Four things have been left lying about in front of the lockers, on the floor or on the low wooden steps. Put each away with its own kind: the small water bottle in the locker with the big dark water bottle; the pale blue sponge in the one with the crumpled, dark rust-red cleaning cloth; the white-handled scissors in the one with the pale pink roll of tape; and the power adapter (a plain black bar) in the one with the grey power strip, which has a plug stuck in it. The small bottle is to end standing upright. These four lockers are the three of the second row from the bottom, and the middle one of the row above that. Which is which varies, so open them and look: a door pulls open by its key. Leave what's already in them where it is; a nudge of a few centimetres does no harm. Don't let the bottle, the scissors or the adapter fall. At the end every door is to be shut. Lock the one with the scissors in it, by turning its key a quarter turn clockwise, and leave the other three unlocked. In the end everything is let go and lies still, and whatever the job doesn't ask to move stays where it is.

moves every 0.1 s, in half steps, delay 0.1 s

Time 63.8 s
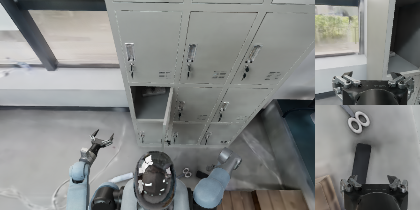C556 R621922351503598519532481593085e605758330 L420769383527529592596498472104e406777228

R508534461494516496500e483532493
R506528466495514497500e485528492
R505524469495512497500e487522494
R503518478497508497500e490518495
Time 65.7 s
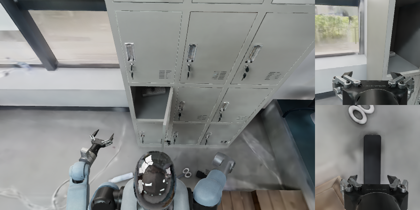C556 R622931343508599514544484588085e600767327 L420769383527529592596498472104e406777228

R504522511
R504520511
R503518509
R503512509
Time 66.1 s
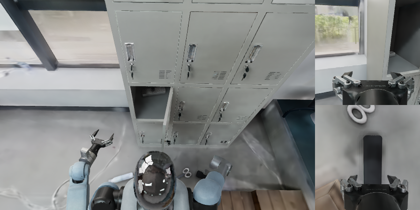C556 R622936345508599514544484588085e597772324 L420769383527529592596498472104e406777228

R503510508
R501512508
R501512508
R503510508
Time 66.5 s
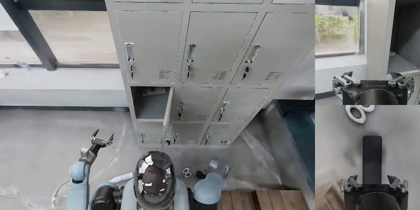C556 R622938345508599514544484588085e595776322 L420769383527529592596498472104e406777228

R504508507
R502510506
R500510506
R501508508
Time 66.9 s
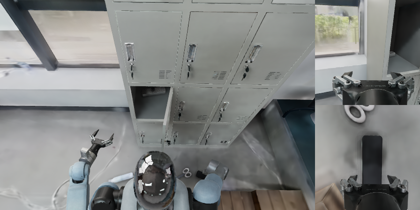C556 R622940346508599514544484588085e593779320 L420769383527529592596498472104e406777228

R503508508
R504508505
R502508506
R503508508
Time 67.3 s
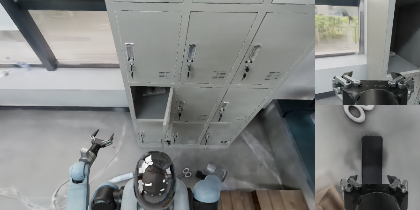C556 R622942346508599514544484588085e591782318 L420769383527529592596498472104e406777228

R501508508
R502508506
R502506506
R504502505
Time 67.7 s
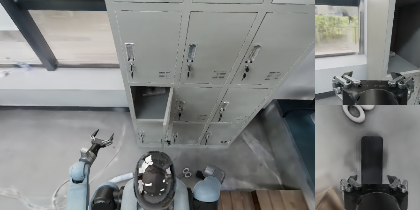C556 R621944347508599514544484588085e589784315 L420769383527529592596498472104e406777228

R504498505
hold
hold
R504498505
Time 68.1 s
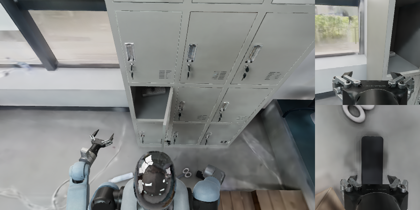C556 R621944347508599514544484588085e589785315 L420769383527529592596498472104e406777228

R503498503
R503498503
hold
hold
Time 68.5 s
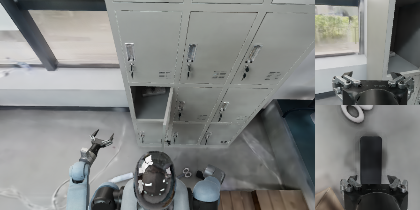C556 R621943348508599514544483588085e589784315 L420769383527529592596498472104e406777228

hold
R501500497498500501460
R501500497498500501460
R501500502500500500460
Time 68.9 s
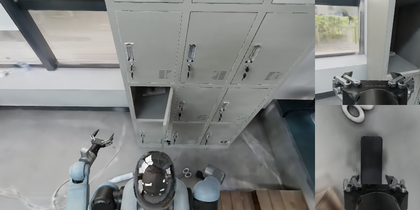C556 R621943347508599514544484588060e589784315 L420769383527529592596498472104e406777228

R501500502500500500460
R501500502500500500460
R500500500500500500460
R498466501
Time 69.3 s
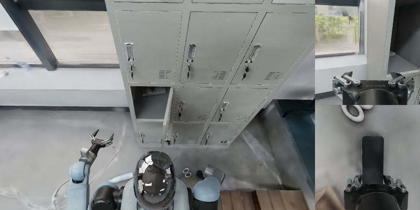C556 R622943347508599514544484588060e591781318 L420769383527529592596498472104e406777228

R498430501
R483406499502498506490
R459406490504494511490
R430410485508490518490
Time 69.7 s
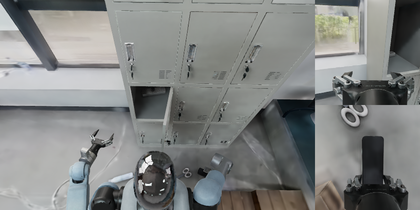C556 R620927349506598517541482589060e600764329 L420769383527529592596498472104e406777228

R423408492511486522490
R415414492514484525490
R412418495516484524490
R410422494518482523490
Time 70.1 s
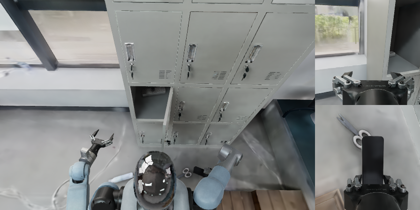C556 R604910350488595528534477591060e607748334 L420769383527529592596498472104e406777228

R406422497518482523490
R408426497518482523490
R407426499521482525490
R406426497520482523490
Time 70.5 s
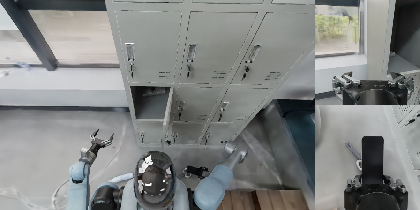C556 R585894350468586539524467591060e610740335 L420769383527529592596498472104e406777228

R406428497520482521490
R405428500522482522490
R405428500524482522490
R406428497523482520490
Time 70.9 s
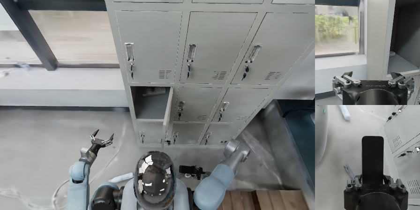C556 R567880350450573547517455588060e611737335 L420769383527529592596498472104e406777228

R405426498523482520490
R405426500525482519490
R405426500525482517490
R403428498525482517490
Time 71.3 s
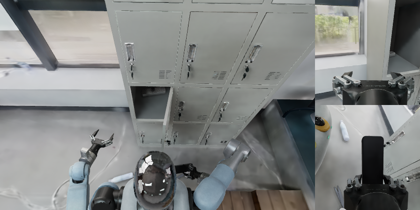C556 R548865350435557550511442580060e611737335 L420769383527529592596498472104e406777228

R401426499527482518490
R403426498527484517490
R401428493527484517490
R399426493528484516490
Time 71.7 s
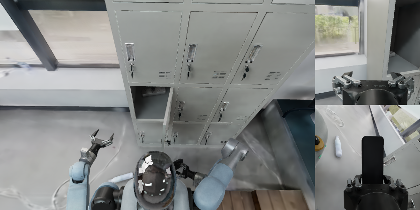C556 R529850350424539551508427568060e609738337 L420769383527529592596498472104e406777228

R401426493528484516490
R403424492528484516490e499516496
R403424492528486516490e502516493
R406424497528488516490
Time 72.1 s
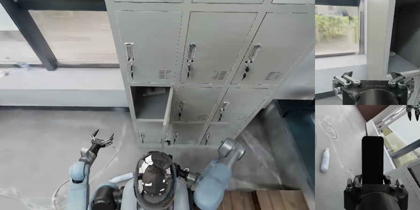C556 R510836348415521548509415552060e606741338 L420769383527529592596498472104e406777228

R403420494528486516490
R403416494530486515490e485518505
R407416493530488515490e489520499
R412416495531490517490
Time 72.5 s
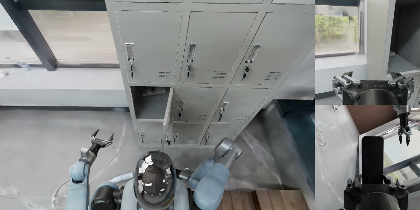C556 R492821348410503543513406533060e602744340 L420769383527529592596498472104e406777228

R410414490533488517490
R410412490533490517490
R413410493532490515490e476516510
R445440493518494511490e494510500
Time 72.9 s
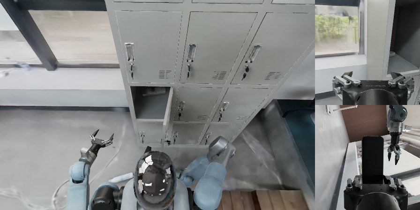C556 R475805345407485534519403511060e597747342 L420769383527529592596498472104e406777228

R483474499504500507490
R499494496
R497492499
R497492497
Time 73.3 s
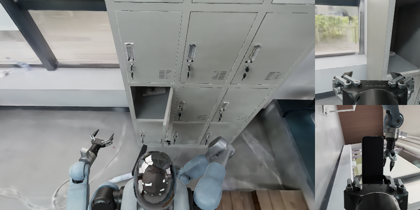C556 R473803346407483534521403509060e596748342 L420769383527529592596498472104e406777228

R497492497
R497494497
R497496499
hold
hold
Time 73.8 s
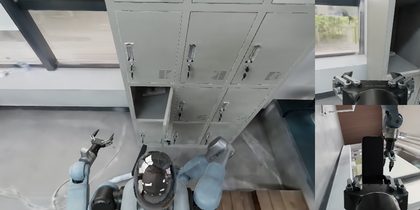C556 R473802345407482533522403509060e596748342 L420769383527529592596498472104e405777228

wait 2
L506504500499502498500e496498501
L524514496495510497500e482488502
L547528491489520493500e461474504
L566542484484528489500e444462510
L582556473477536487500e429448515
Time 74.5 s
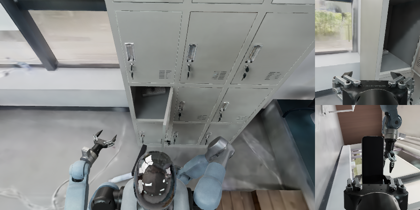C556 R472802345407482533522403509060e596748342 L429773382540533586592491461104e398772229

L593564457472542484500e417434523
L596570441466544480500e413422531
L593574423459544478500e409412545
L584570409454544475500e410402559
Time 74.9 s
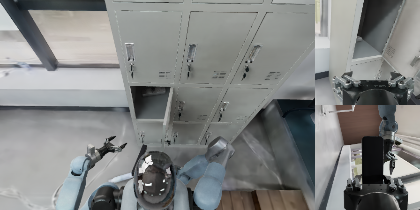C556 R472802345407482533522403509060e596748342 L450785370569541559572467439104e382757237

L572562398449542475500e415396574
L554554396445538474500e424392588
L538542397441534475500e435390604
L520534407440528478500e448392616
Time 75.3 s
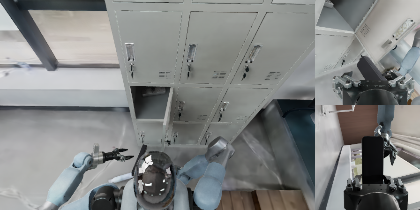C556 R472802345407482533522403509060e596748342 L463794350590539520543431442104e366736254

L506524422441522480500e464396626
L495520441444516483500e481404633
L487516460446510488500e496412636
L486516475449506492500e510428633
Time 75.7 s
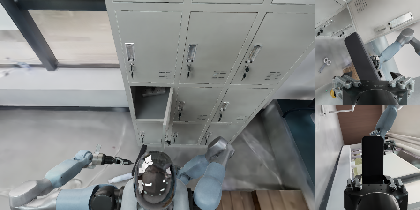C556 R472802345407482533522403509060e596748342 L465797337596527494524407472104e361716279

L479512494456502495500e523438627
L482514508463500497500e532450622
L484518514468498500500e540462613
L485518520473496501500e541470600
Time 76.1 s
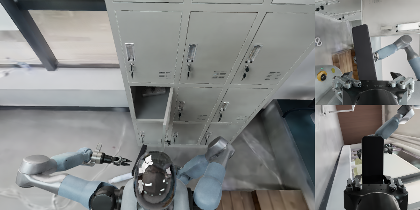C556 R472802345407482533522403509060e596748342 L461798339597520488520402501104e367705306

L488518521478498503500e541480585
L490518520484498503500e536486566
L493512517490498501500e528492548
L496510508494498502500e518496528
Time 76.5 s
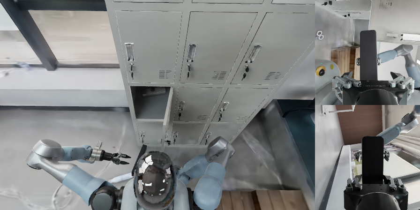C556 R472802345407482533522403509060e596748342 L460800343597519488521403510104e373701318

L499506503e508498510
hold
hold
hold
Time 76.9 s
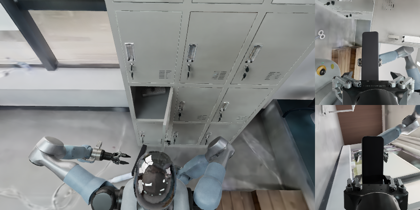C556 R472802345407482533522403509060e596748342 L460801343597520488521403512104e375701321

hold
L527508498e506506513
L577520491e518518534
L594518484e521522537
L555506482e511514522
L514500491
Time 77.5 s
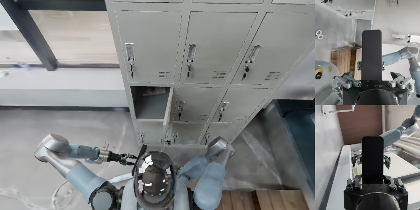C556 R472802345407482533522403509060e596748342 L473804342597520488522403512104e377703325

hold
hold
hold
L502500499500500500460
L502500499500500500460
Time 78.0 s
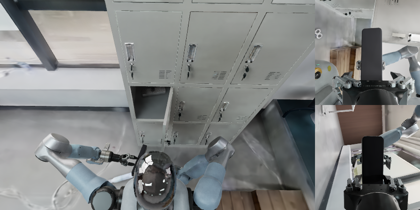C556 R472802345407482533522403509060e596748342 L473804342597520488522403512094e378704326

L500500500500500500460
L500500500500500500460
L500500500500500500460
L500500500500500500460
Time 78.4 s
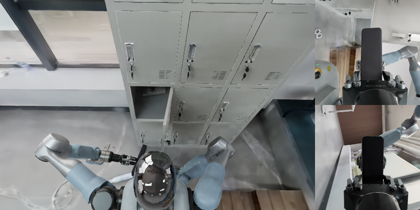C556 R472802345407482533522403509060e596748342 L473804342597520488521403512061e378704326

L500500500500500500460
L500500500500500500460
hold
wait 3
R500500500500500500530
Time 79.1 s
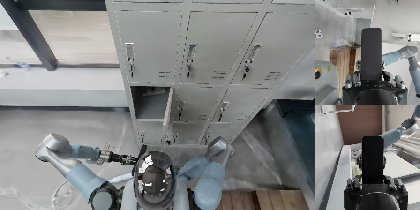C556 R472802345407482533522403509060e596748342 L473804342597520488521403512061e378704326

R500500500500500500530
R500500500499500498526
R502506499499500498509 L501496502
R503506501 L501496502
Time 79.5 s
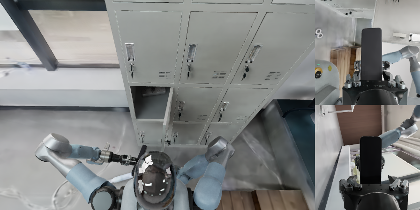C556 R472801345407481533523403509088e596748343 L473805341597521488522403512061e378704326

R503506501
R502504499
hold
R509504497
R517504494
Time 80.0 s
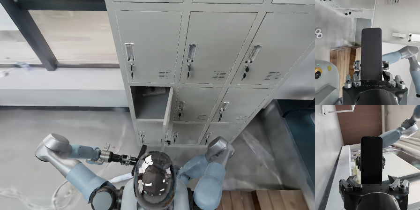C556 R473802345407482533522403509088e597748342 L473804342597520488522403512061e378704326

R518504492
R516502492e527504480
R515500493e530506475
R514500498
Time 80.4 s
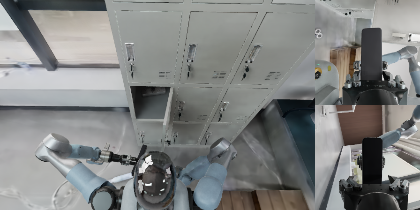C556 R477803344407482533522403509088e600748340 L473804342597520488522403512061e378704326

R509498495
R508500493
R510500492e520502483
R509500495e523504480
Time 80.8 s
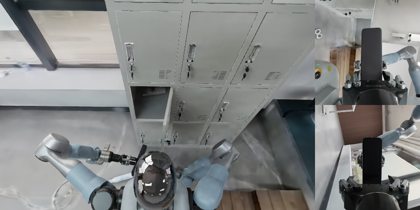C556 R479803343407482533522403509088e603749338 L473804342597520488522403512061e378704326

R510500499
R507498496
R509498495
R509498495
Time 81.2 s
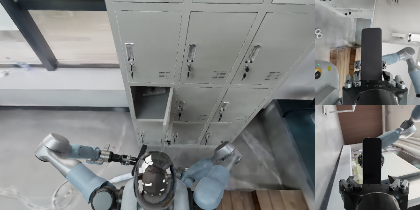C556 R481804343407482533522403509088e606749334 L473804342597520488522403512061e378704326

R509500495e518502484
R507498496e519504481
R508500497
R508500497
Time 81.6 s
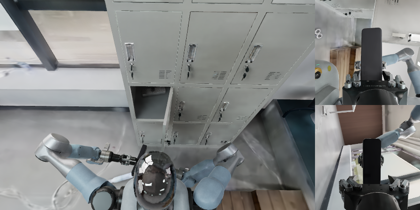C556 R482804342407482533522403509088e608750333 L473804342597520488522403512061e378704326

R505500496
hold
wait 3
R518518504499500492500e509484501
R565566519494504470500e525452500
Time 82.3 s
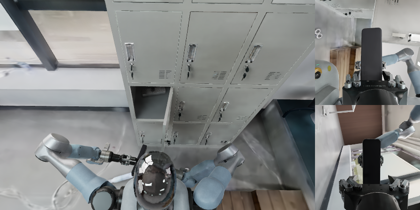C556 R484805341407484533521403509088e610746332 L473804342597520488522403512061e378704326

R628614538489512447500e544416494
R683632543487518435500e555398482
R708620537485522435500e554398472
R692590525485522448500e542414469
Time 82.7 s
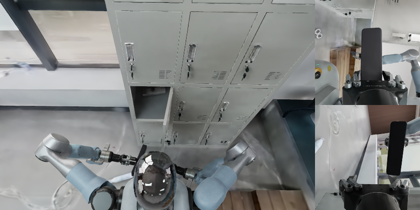C556 R522833350416531545476405521088e618731329 L473804342597520488522403512061e378704326

R628550512489516468500e526446477
R550516505496508489500e511478490
R507498502
R496496501
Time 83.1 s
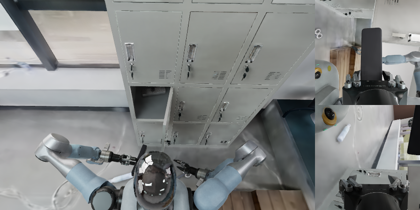C556 R534838351422540548469408525088e623723326 L473804342597520488522403512061e378704326

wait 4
R496482533502506499500e503486497
R487438607504522499500e511454488
R471376674503536501500e521422474
R451324678503538508500e523410461
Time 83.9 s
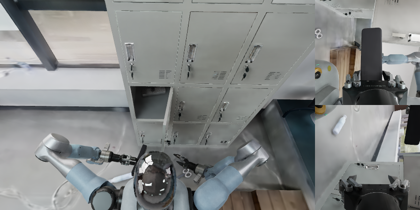C556 R533828370431542559471409531088e624716323 L473804342597520488522403512061e378704326

R445316632500530513500e522422457
R455366568497516511500e514448466
R476436523500504506500e507478483
R492484503
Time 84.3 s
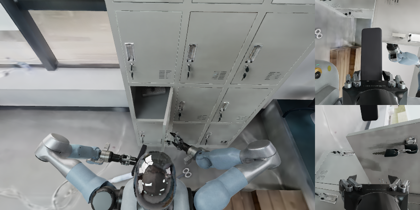C556 R525801388438538569482408535088e627705317 L473804342597520488522403512061e378704326

hold
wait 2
L503504508505504503490e503498503
L509512528520512510490e509490510
L519520563543520522490e516480516
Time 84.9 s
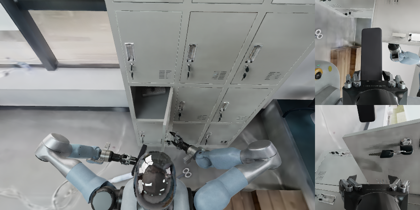C556 R525801388438538569482408535088e628705317 L474806343596524485525403505061e379702327

L526518609564524529490e523470520
L535502657580524532490e529464524
L542474699590522531490e533460525
L555434730596516529490e535456522
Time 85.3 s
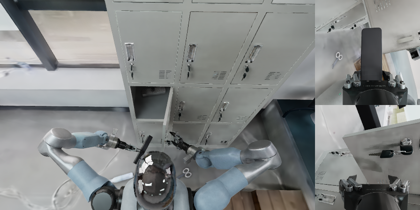C556 R525801388438538569482408535088e628705317 L480807371584553490543424451061e384696331

L565392742597508525490e536456520
L572356725592504516490e532458515
L570342687579502510490e529464511
L559356641560500503490e524470509
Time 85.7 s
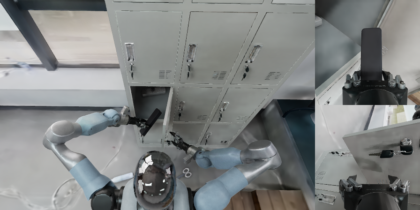C556 R525801388438538569482408535088e628705317 L492783415575561524548475416061e390689334

L538400584538500500490e515482506
L514458535517498501490e504492501
L500490513
L502494506
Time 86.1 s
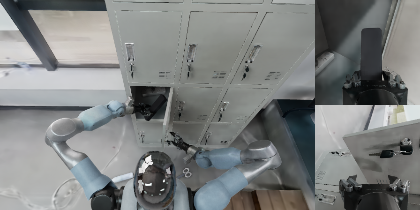C556 R525801388438538569482408535088e628705317 L497771425575557534548489413061e392686335

L500494506
L500494506
L500494506
L500496506
L499498504
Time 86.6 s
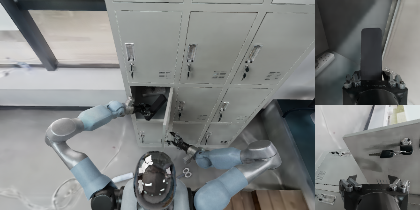C556 R525801388438538569482408535088e628705317 L497771425575557534548489413061e392686335

hold
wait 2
L497518503500502506490e509500508
L491564511505506528490e532496527
L480620523512510555490e562496549
